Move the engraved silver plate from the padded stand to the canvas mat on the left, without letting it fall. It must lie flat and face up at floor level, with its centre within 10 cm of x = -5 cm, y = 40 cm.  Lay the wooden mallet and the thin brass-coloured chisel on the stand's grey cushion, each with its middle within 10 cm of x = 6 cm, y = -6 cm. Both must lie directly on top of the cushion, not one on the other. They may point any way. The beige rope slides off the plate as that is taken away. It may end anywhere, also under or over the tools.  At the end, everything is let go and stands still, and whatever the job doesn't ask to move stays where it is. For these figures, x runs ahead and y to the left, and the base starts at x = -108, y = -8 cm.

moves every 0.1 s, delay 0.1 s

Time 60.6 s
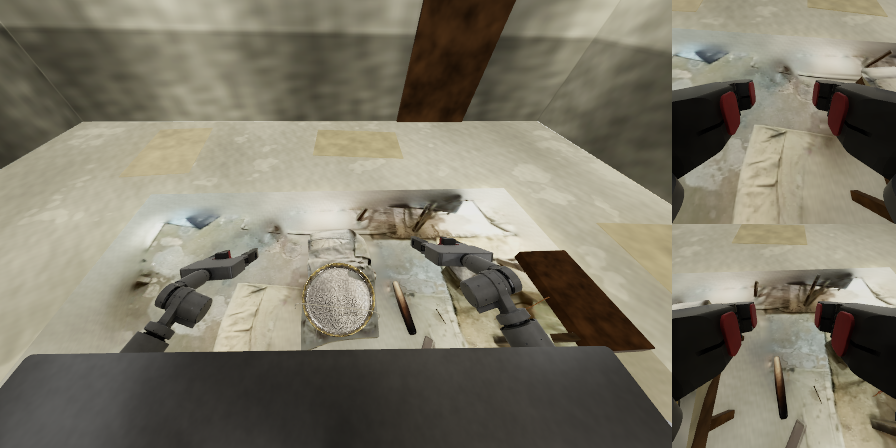C548 R606689398502565576600498499106e616636248 L395711390498567574600499504106e393638238 E500548

hold
hold
hold
R497501497499502501500 L502500495499500497500
R493501493498505503500 L504501489498501494500
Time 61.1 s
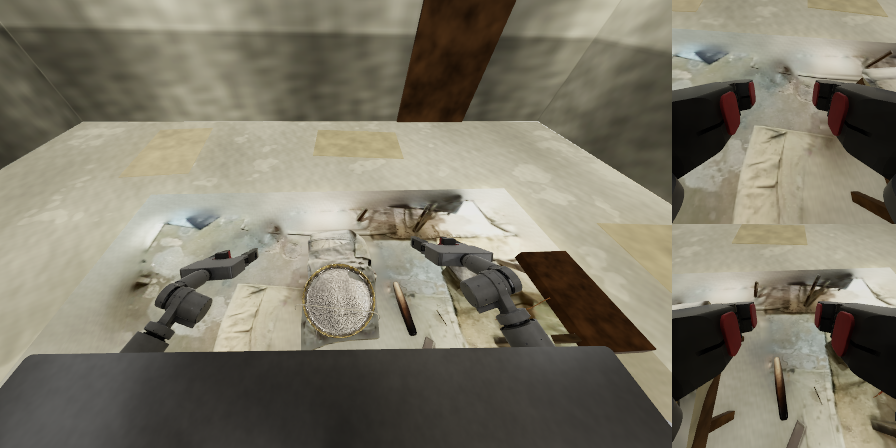C548 R606689397503566575600498498106e614635248 L395710390500567574600497503106e390637238 E500548

R491501492497506504500e501499506 L505501486498501493500
R491501492497506503500e505498507 L505502486498501494500
R492501492497505502500 L505501487498501494500
R495501495498504502500 L503501490498501495500
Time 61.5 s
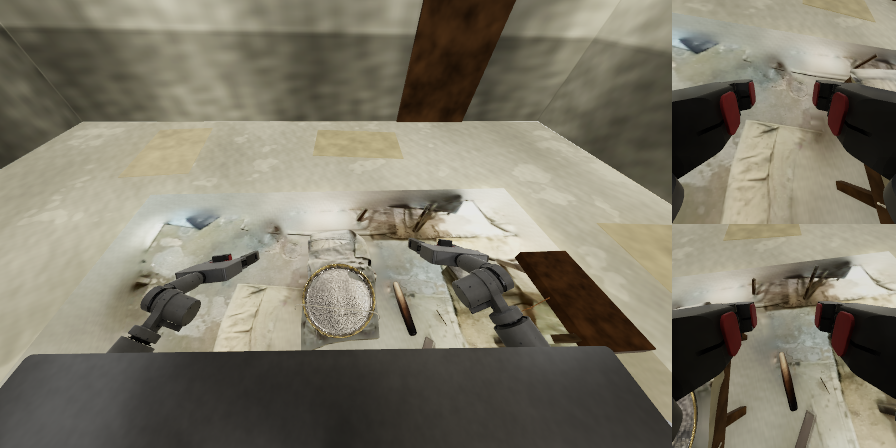C548 R602690393506569572599503489106e612635249 L398710385507568573599487502106e384636235 E500548

R494500495498504503500 L504501490498501495500
R492501493498505503500 L505501488498501494500
R492501492498506503500 L505502487498501493500
R492501492497506503500 L505502487498501493500
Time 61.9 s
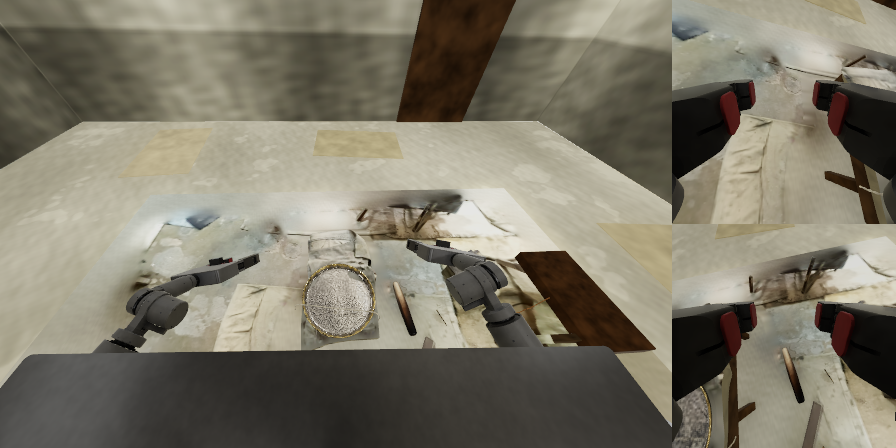C548 R599690390508572569598507482106e607635251 L400711380515570570598479501106e378635233 E500548

R492501493497505503500 L505501487498501494500
R495501495498504502500 L503501491499500496500
R494501495498504502500 L504501490499500495500
R492501493498505503500e498498507 L505501488498501494500
